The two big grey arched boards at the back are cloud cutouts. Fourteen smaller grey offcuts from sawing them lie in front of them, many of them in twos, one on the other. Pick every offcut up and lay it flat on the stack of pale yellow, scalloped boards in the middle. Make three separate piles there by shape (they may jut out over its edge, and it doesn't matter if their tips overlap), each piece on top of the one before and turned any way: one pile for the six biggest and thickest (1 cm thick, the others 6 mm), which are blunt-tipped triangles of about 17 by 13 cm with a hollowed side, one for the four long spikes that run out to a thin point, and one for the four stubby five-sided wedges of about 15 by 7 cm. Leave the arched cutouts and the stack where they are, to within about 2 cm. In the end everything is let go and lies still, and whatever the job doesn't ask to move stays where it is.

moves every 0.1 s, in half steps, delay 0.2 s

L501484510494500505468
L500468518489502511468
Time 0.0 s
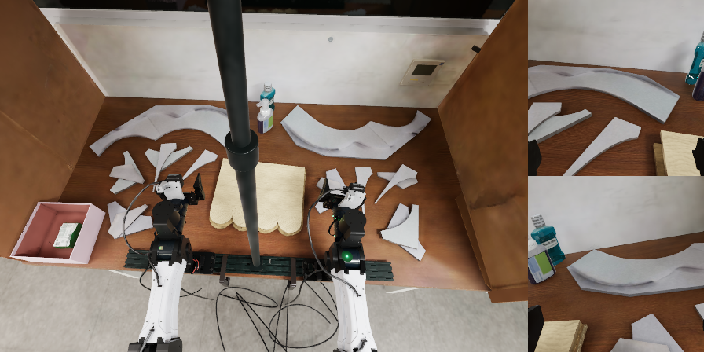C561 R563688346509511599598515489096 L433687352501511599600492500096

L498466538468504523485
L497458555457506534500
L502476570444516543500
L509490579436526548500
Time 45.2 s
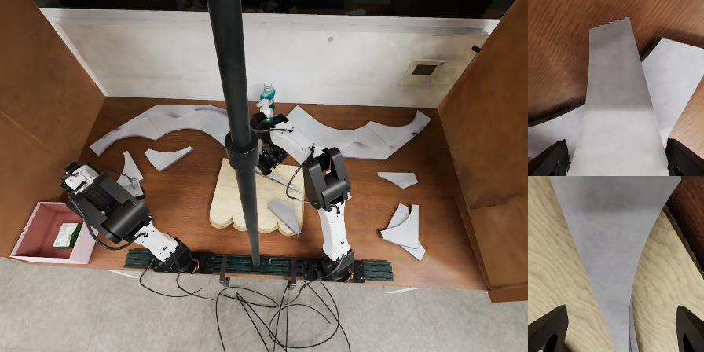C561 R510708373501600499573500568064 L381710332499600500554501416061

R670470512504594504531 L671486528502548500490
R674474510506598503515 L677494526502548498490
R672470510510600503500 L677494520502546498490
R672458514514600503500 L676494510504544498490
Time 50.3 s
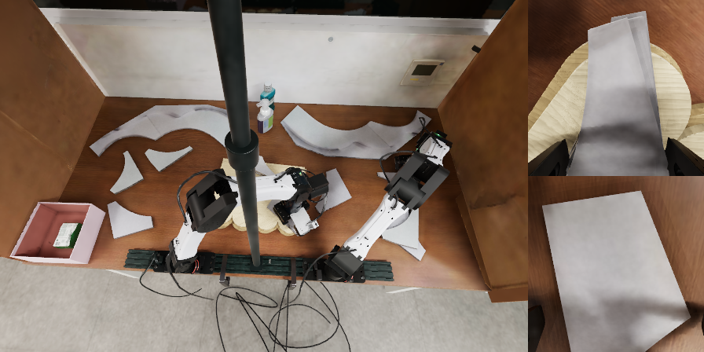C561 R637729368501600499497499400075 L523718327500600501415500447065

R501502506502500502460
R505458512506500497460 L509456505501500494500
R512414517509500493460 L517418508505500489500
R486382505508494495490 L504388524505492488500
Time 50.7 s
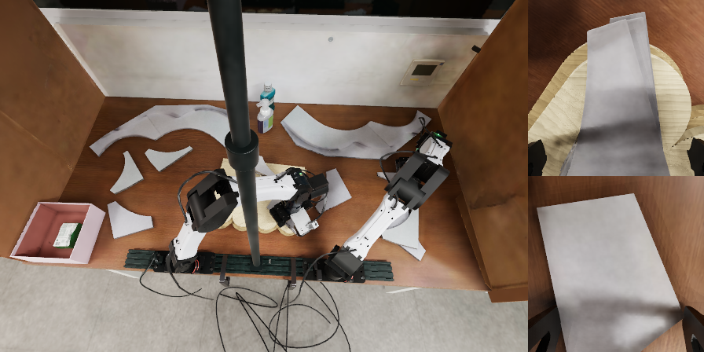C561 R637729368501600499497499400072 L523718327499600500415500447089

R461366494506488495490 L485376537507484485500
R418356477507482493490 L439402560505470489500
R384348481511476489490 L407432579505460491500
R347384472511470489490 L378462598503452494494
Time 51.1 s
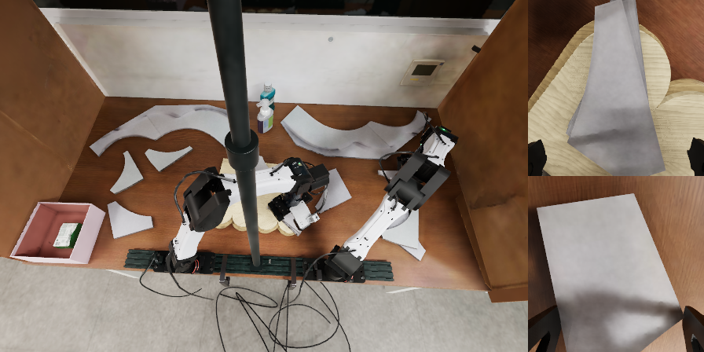C561 R631717365497600497501497400072 L519706331500600500419500442089

R332428467511470491490 L361482603502448498494
R325464456507470493490 L355486604502448498500
R327478452506470495490 L359482603506448495500
R329478450506472495490 L359480605508450495500
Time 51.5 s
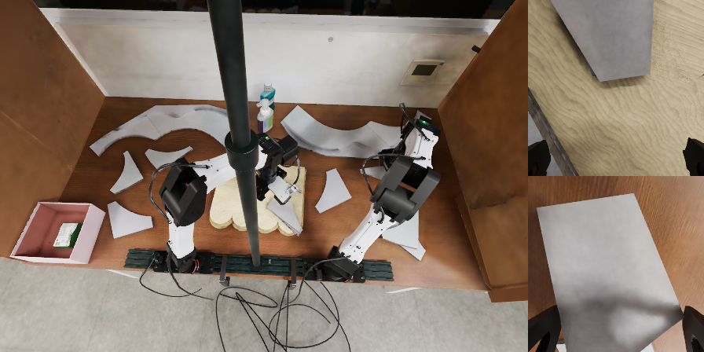C561 R603706360500600500521500402072 L497703350500600500440500420084

R331476449508474495490 L359480609508450495500
R330478447508476497490 L350482598506450497500
R330480447510478499490 L348482590504450500500
R332484437508480501490 L345486589504452500500
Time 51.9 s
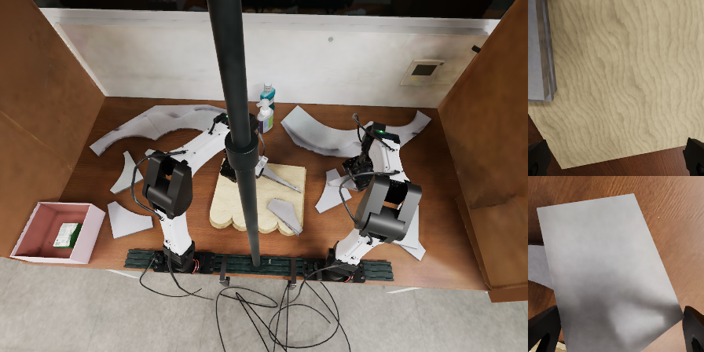C561 R572705351500600499543500410072 L471703368500600501469501405084

R335486429504482504490 L341492587502452502500
R338492425504484504490 L335504587504448502500
R340498420505486506490 L334512592508446503500
R368514422502492502490 L330524590510444503500
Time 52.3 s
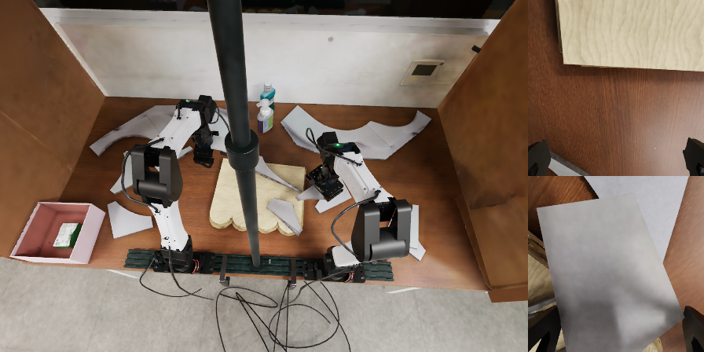C561 R546705343499600500560501420072 L446703381500600502497502400084

R393526432502496498490 L327532588511442505500
R435522452504504496490 L347536578510448503500
R463518467504508496490 L370538568508454503500
R491508485504512496490 L420550527498472500500
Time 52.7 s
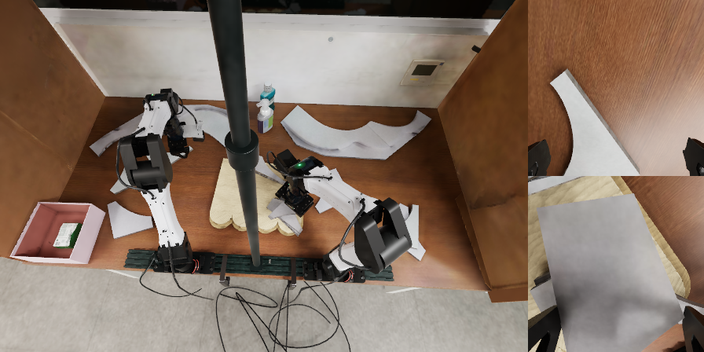C561 R521709329498600499572501431072 L414710397499600505531505405084

R501502494504510496490 L457564492488484497500
R506500499504508496490 L484542483490494499500
R506498499506506497490 L495522490494496501500
R506498499506506497490 L497508494
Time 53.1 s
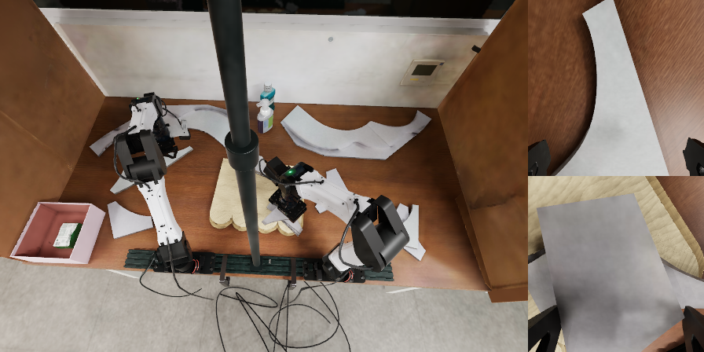C561 R519711328498600498571500429072 L404720399500600501541501409084

R506496499506506497490 L498504496
R506494501506504497490 L498504496
R504492504506502499490 L498504496
R504494502 L498504496
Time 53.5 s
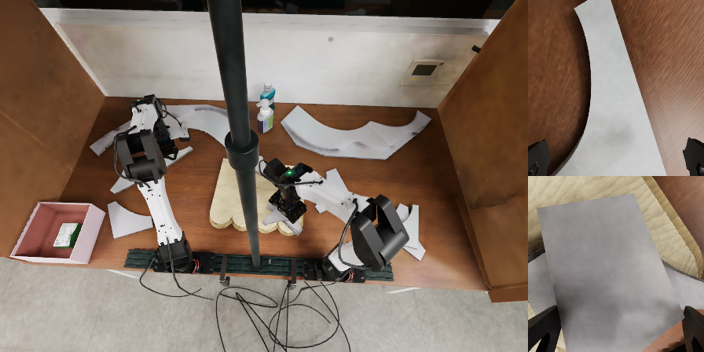C561 R519711327499600499569499428072 L404720398500600501541501409084

R502494502 L498504496
L498504496
L498504496
L498504496
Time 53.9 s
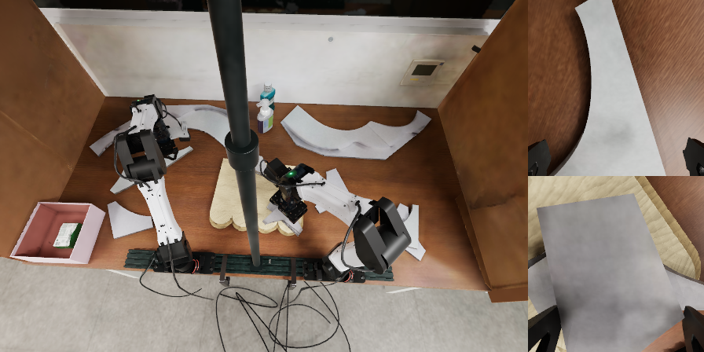C561 R520710328500600501569501427072 L404720398500600501542501409084

hold
hold
hold
hold
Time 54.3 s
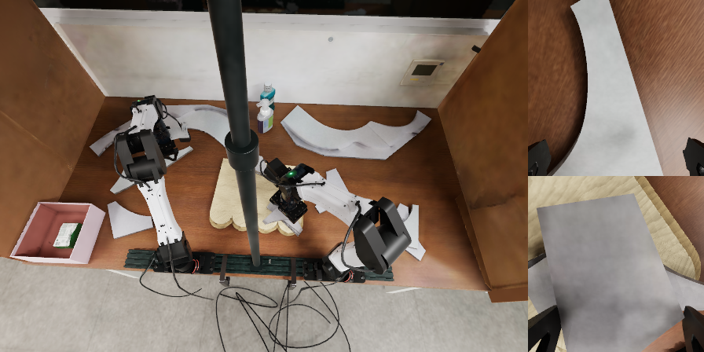C561 R520710328500600501569501427072 L404721398500600500542500409084

R502512500 L500518498
R504524500500500498490 L500536498
R506530499 L499542494
R506530501 L498540496
R502526502 L498528498
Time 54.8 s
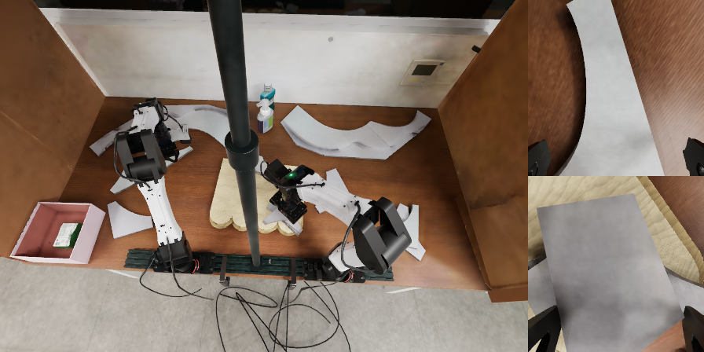C561 R520712328499600502569502427072 L404724398500600500542501409084

R502522502 L496520502
R502518502496500496490 L496508502
R504516500496500496490 L496502502
R504514500496500496490 L496498502
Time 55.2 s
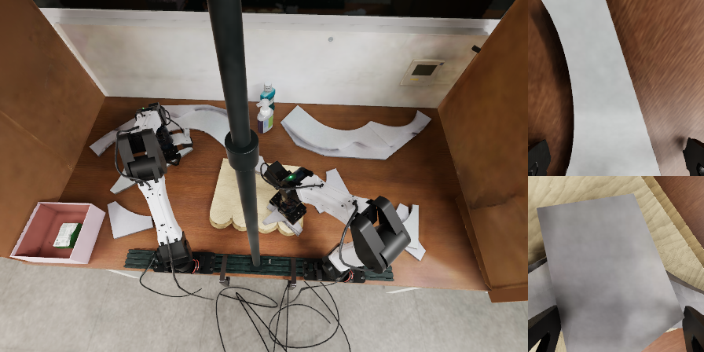C561 R520715328499600503569503427072 L404730398500600499542500409084

R504512498496500496490 L496498502
R504512498496500496490 L496498502
R504512500 L496498502
R504510500 L496498502
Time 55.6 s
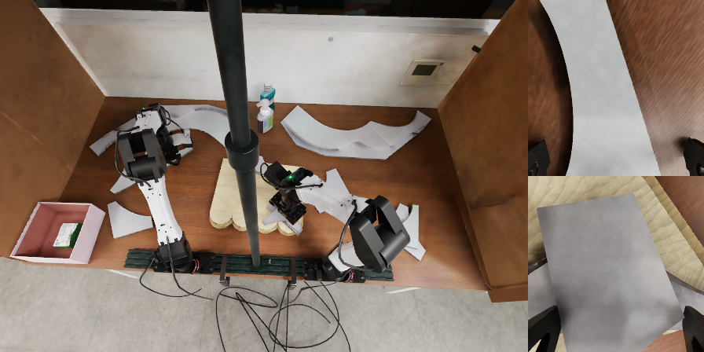C561 R520715328499600502569502427072 L404730398500600499542500409084

R502506500 L496498502
L496498502
L496498502
hold
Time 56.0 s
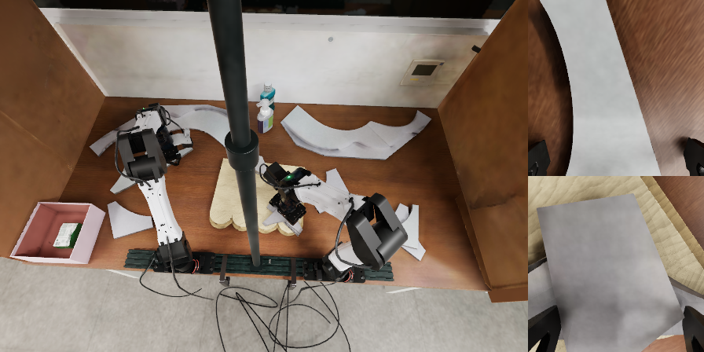C561 R520716328500600501569501427072 L404730398500600499542500409084

hold
hold
L502498504
R500500500500500500524 L502498504502500500460
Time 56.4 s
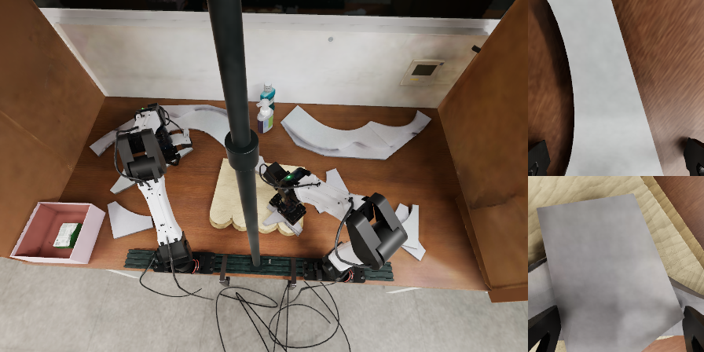C561 R520716328500600501569501427072 L403730398500600500543500410084

R500500500500500500524 L502500504502500500460
R500500500500500500520 L502500504502500500460
L502500500500500500460
R495470507504500504500 L501454508504500502460
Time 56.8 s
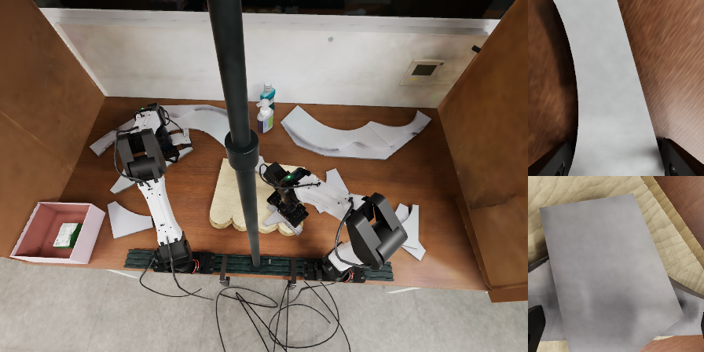C561 R520716328500600501569501427094 L403729398500600500543500410055

R489440513509500507500 L497408516510500503460
R511418529511500507500 L525368510512502503490
R530400547513502509500 L554348499514502503490
R572420562513502507500 L591370463514500503490
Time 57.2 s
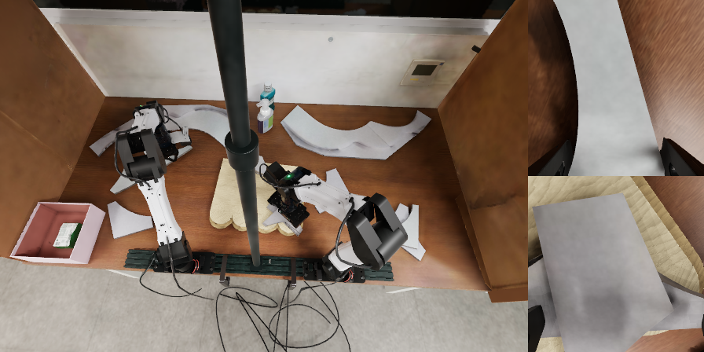C561 R521712328501600500569500427094 L403724398500600499543499410055

R601442569511498505500 L621398445514500501490
R631474574506492503500 L646440406508498499490
R648494581506488501500 L653470394504496498490
R636526560500482502500 L656478385504494498490
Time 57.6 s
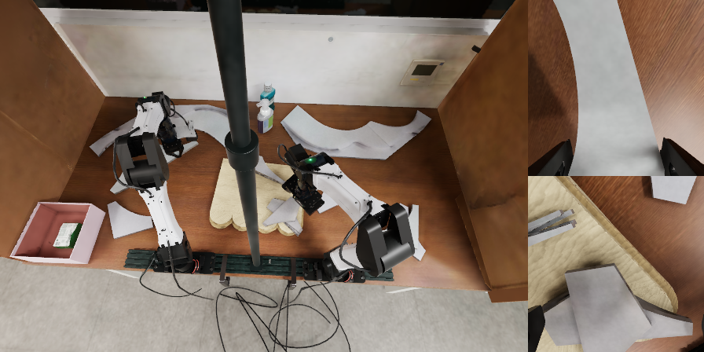C561 R538705338500600502562502422094 L419710389499600501540502408055

R616552542496480502500 L652472386508490497490
R580560521496480500500 L652468384512488497490
R553566505496482500500 L652470380512486495490
R516552499496484500500 L651480372509486493490
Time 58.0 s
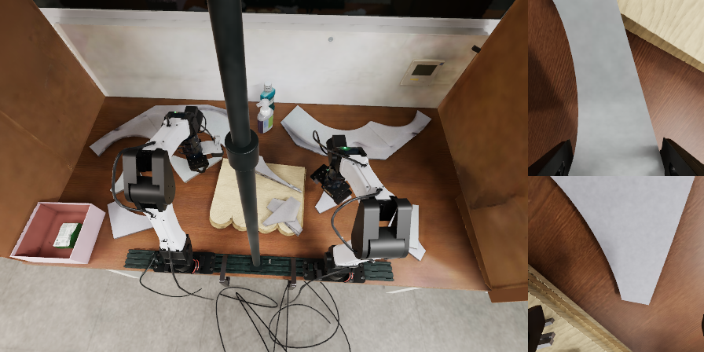C561 R560713346500600502563501423094 L446709370499600502537502407055

R494538497496490500500 L648490366507484491490
R488518497498494500500 L625514372499482494490
R492506499 L602534382494480497490
R494500501 L546540428492478501490
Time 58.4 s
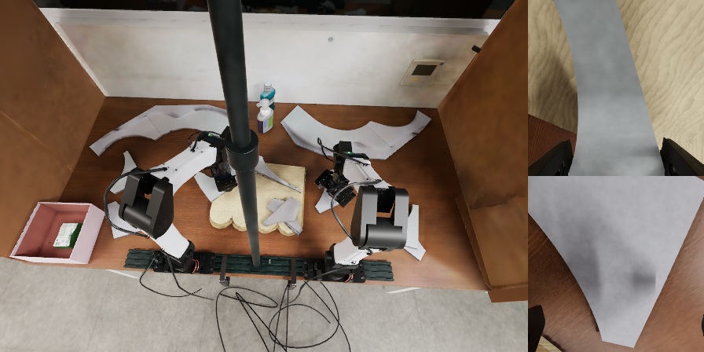C561 R562720346500600500568500426094 L472708349502600505534504406055

R496500500 L505536463492478503490
R496500500 L487524487494482503490
L487514489494490503490
L491504491496494500490
